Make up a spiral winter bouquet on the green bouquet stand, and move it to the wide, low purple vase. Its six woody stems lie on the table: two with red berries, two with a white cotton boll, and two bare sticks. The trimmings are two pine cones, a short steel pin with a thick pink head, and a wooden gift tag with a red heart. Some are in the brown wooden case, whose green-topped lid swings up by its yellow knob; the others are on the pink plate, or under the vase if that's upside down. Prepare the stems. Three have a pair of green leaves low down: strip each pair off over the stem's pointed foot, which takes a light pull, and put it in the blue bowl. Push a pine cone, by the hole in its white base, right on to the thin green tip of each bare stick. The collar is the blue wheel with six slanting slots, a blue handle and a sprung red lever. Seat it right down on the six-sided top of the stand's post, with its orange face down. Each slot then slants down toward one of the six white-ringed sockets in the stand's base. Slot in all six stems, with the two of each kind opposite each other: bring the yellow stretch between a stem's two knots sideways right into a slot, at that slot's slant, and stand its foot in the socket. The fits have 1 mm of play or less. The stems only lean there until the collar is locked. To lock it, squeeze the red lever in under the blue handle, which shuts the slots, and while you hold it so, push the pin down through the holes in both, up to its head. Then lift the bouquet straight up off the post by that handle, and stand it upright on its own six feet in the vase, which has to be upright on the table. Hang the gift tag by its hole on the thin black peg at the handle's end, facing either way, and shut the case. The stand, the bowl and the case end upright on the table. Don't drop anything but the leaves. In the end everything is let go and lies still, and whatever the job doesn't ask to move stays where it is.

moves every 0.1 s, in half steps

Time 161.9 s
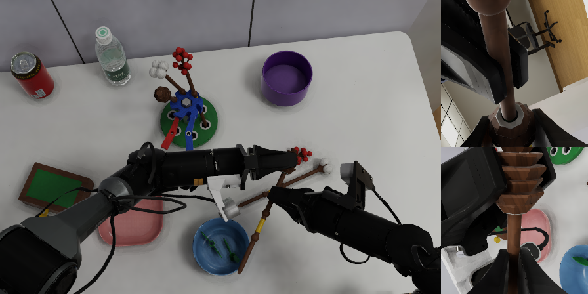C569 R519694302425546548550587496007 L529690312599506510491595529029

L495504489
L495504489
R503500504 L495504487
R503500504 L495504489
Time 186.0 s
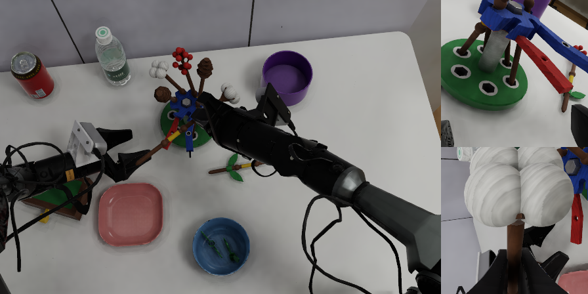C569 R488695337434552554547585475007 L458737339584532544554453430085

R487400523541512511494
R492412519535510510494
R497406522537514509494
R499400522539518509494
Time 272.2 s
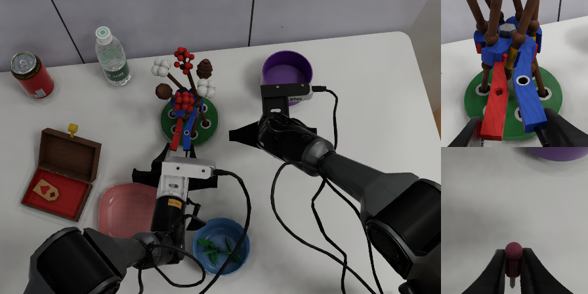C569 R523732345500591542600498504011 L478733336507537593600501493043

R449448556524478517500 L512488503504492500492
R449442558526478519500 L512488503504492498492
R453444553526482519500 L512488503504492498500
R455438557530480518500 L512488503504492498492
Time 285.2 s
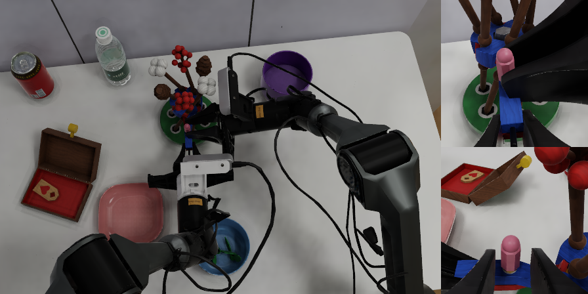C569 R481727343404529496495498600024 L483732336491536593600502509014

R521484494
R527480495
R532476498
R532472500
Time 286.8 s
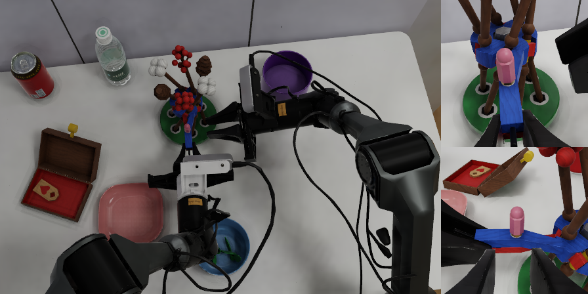C569 R491725343405529494494500600024 L483732336491536593600502509014

R500480500
R500488500
R500494502
hold
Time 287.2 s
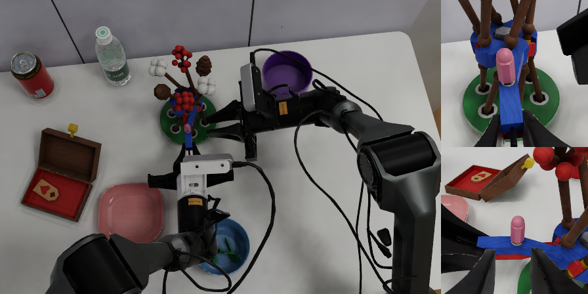C569 R491722343404528494494499600024 L483732336491536593600502509014

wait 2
R513498510496506500500 L502496500
R524496517490512499500 L502494500500500498490
R544494523482522498540 L502490500
R555494525474528497540 L502486500
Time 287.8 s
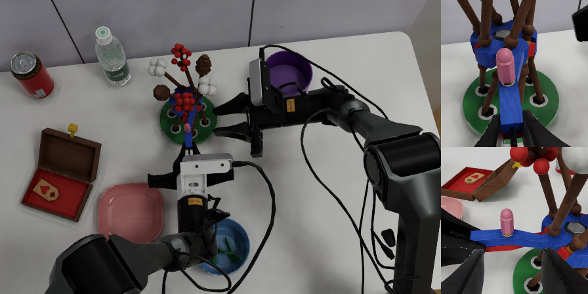C569 R496721345404528499500505600049 L483731336492535593600501509014

R563494528468532498540 L502484500
R567494530466536498527 L502484500
R567496528466536500514 L502486500
R568498524466536502500 L502486500
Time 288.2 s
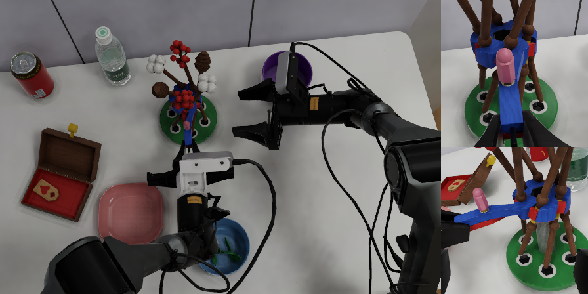C569 R506719349405529509516521597085 L483729337491535593600501509014

R568498522468536502500 L502486498
R568498520468536502500 L502486498
R567498516467536504500 L504488498
R567498514467536506500 L506490499
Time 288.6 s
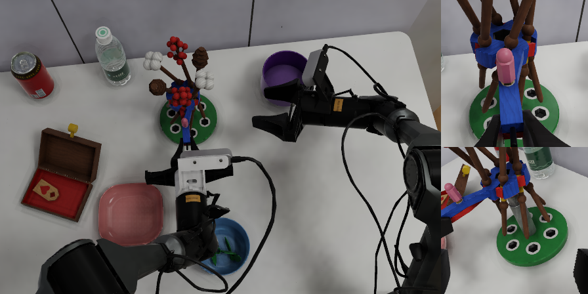C569 R518717352407530523534540585085 L482725337490534594599500510014

R567498512467536506500 L508492499496504502490
R567500510467536506500 L508494499496504502490
R566500508467536508500 L510500499496504500490
R566502506467536508500 L510502499496504500490
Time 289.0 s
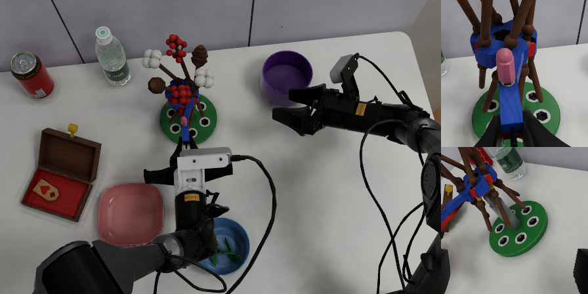C569 R529716353412531534547556569085 L482724337490534593599501510014

R566502504469536508500 L510504499496504500490
R560502501471534509500 L510504499496504500490
R544504501479526508500 L510504499496504500490
R536506500481522506500 L510504499
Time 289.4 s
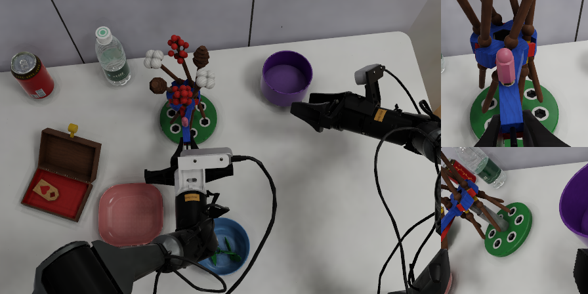C569 R538715353416533544553567552085 L482724336491535593600501509014

R532506500483520506500 L506500501
R532506498485520504500 L504500500
R528506499487518505500
R522506501490514503500
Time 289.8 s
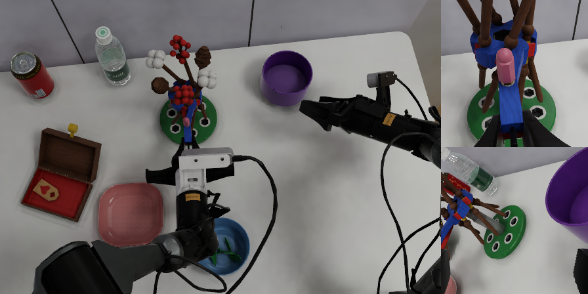C569 R542715352419533548555572542085 L483724336492536593600501509014

R520506500490514503500
R520508498490514503500
R522508499490514503500
R520508500492512501500
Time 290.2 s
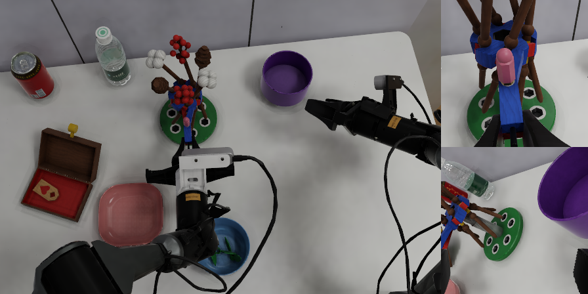C569 R545715352421534551556575536085 L483724336492536593600501509014

R514508502494508501500
R508508501496506500500
R504508500
R504508500
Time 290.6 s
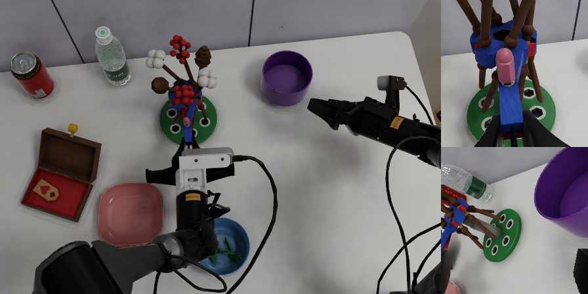C569 R546715352422534552556576534085 L483724336492536593600501509014

R504508500
R502506500
hold
hold
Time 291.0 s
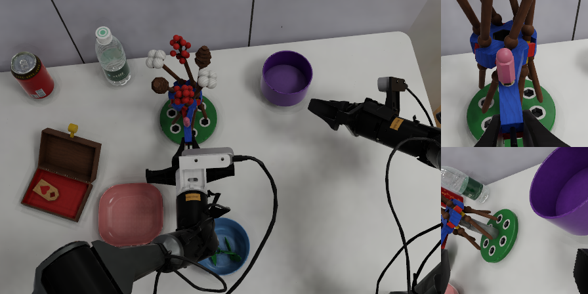C569 R547716352423535553557576532085 L483724336492536593600501509014

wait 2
L500484500
L500468500
L500444500
L498428500
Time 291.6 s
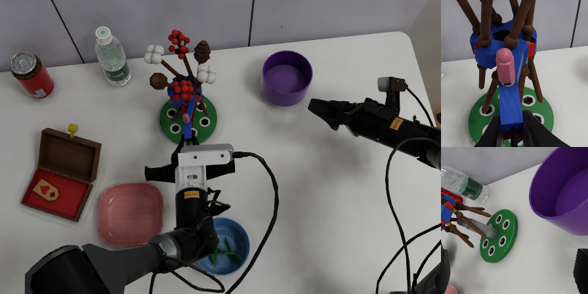C569 R547716352423535553557576532085 L483718337492536593600500509014

L498420500
L500418500
L511428507498506500490
L523438513500510500490
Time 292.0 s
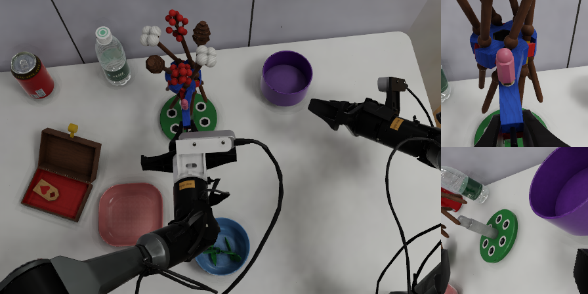C569 R547716352423535553557576533085 L484705337493535593600499508014

L545460528500520498490
L560476539502526496490
L550488534502522496490
L556494537504526498490
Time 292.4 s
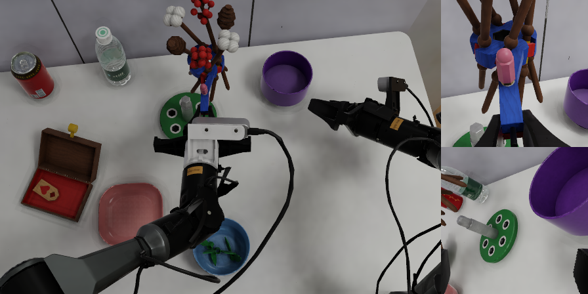C569 R547716352423535553557576533085 L492700342504533594600496497014

L563498542502528498490
L558500537502526498490
L564500538502530500490
L570502541502532502490
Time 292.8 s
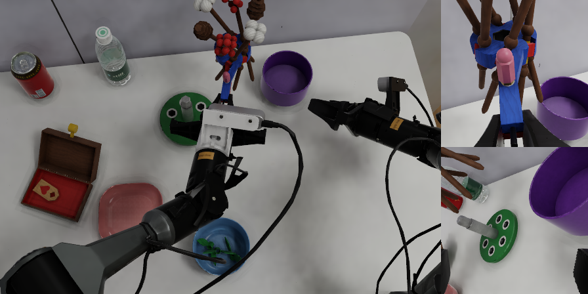C569 R547716352423535553557576533085 L502699348519532593598494482014

L558502535502528502490
L560506537502532504490
L562510540501534506490
L553510532499530506490
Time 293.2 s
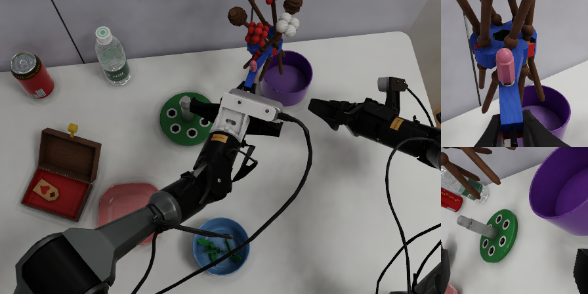C569 R547716352423535553557576533085 L513700354535531588594496465014

L545516528499528508490
L535518528499526510490
L533518526499524510490
L522514519497518508490
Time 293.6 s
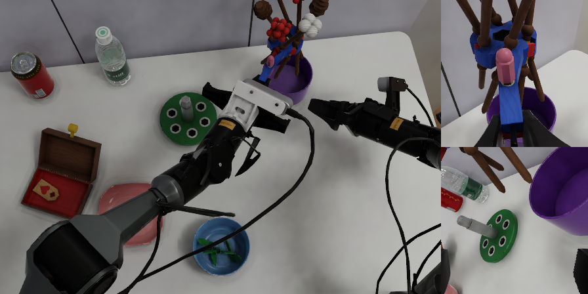C569 R547716352423535553557576533085 L520702358545534582588499452014

L512516516497512506490
L507518513498508504490
L504520515498506504490
L502518514500506504490
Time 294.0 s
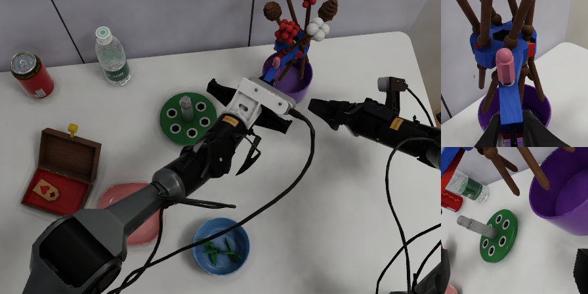C569 R547716352423535553557576533085 L522705359549536579585501447014

L501514512
L497512510
L495514509
L493514509
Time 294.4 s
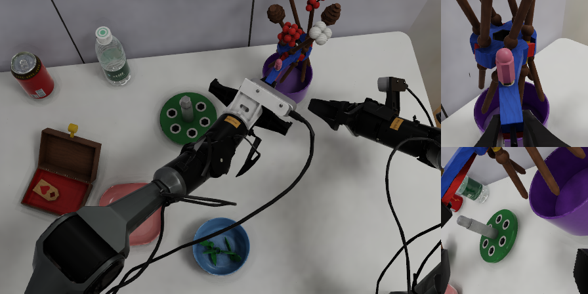C569 R547716352423535553557576533085 L523708359551536578584502445014

L491510509
L491506509
L489504509
L489504511
L489504511
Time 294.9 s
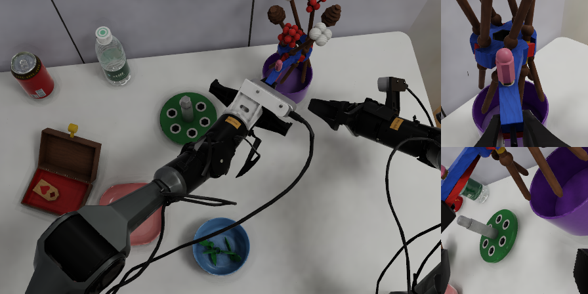C569 R547716352423535553557576533085 L523708359551537578583502445014

L491504507
L493500505
L496498503
hold
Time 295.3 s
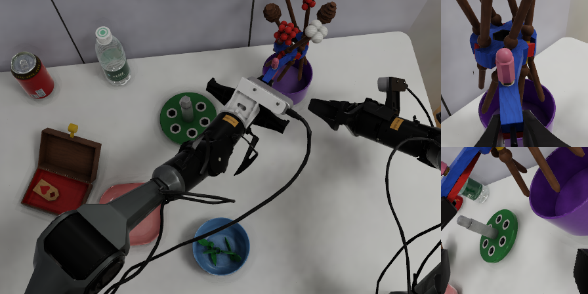C569 R547716352423535553557576533085 L521709360550536579584502446014

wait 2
L505504495
L507508491
L509520489500502500490
L512532487
L511546489
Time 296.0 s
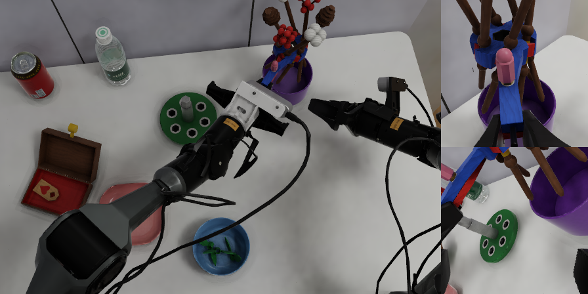C569 R547716352423535553557576533085 L521710360549536579584502447014

L509556493
L509558495
L507552495
L506540497
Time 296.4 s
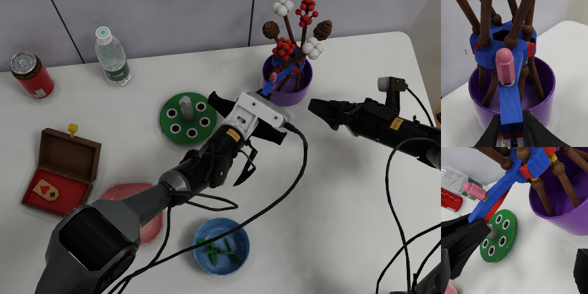C569 R547716352423535553557576533085 L522721359550537578584502446014

L504528497
L504522497
L504518498
L504514498
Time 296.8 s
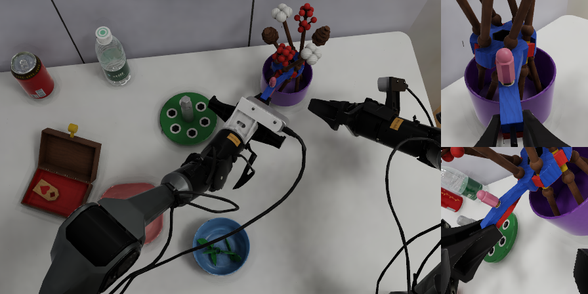C569 R547716352423535553557576533085 L522725359550537579584502446014

L504514497
L504514497
L504512497
L504512497
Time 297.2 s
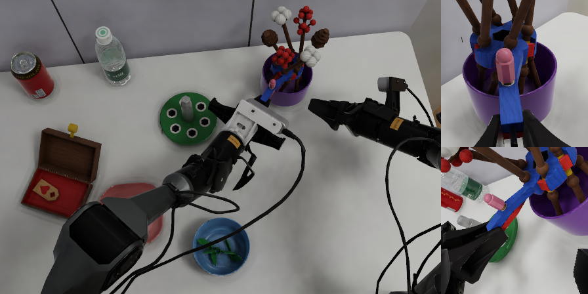C569 R547716352423535553557576533085 L522727359550536579584502446014

L504510497
L502508496
L502508496
L502508496
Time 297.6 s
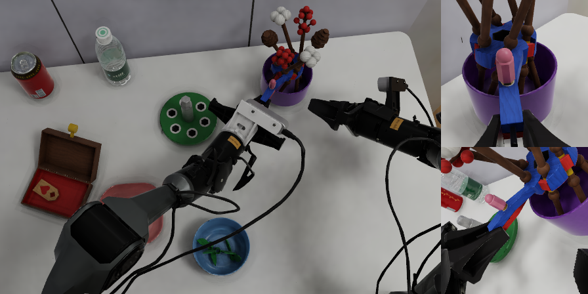C569 R547716352423535553557576533085 L522727359550536579584502446014

L502506496
L502506496
L502508496
L502506496
L502506496
L502506496
L502506496
L502506496
L502504496
L500504496
L500504498
L500504498
L500504498
L500504498
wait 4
L500502498500502500528
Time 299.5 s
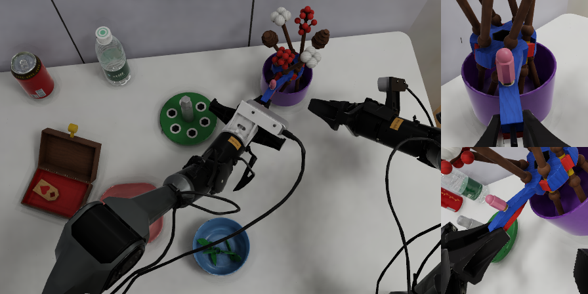C569 R547716352423535553557576533085 L522727359550535579584502446017

L500502498500502500528
L500502500500502500520
hold
hold
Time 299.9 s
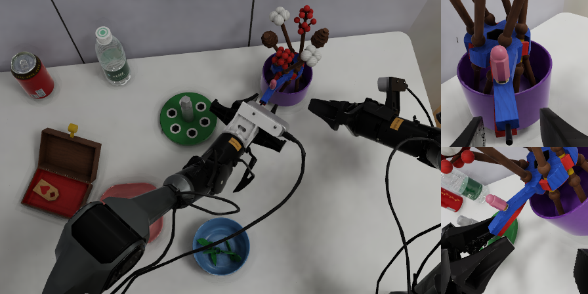C569 R547716352423535553557576533085 L523728359551535578583502445040

L496500503
L498500504
L498500504
L496500503
hold
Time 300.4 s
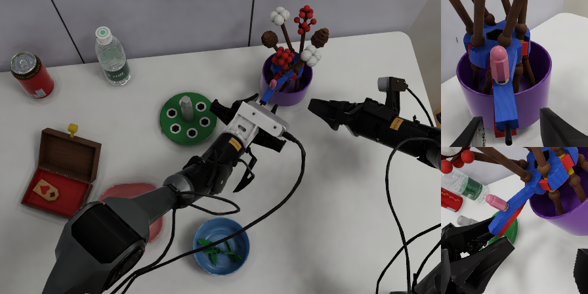C569 R547716352423535553557576533085 L523728359551535578583502445040

hold
L493496489
L488492478
L478488461
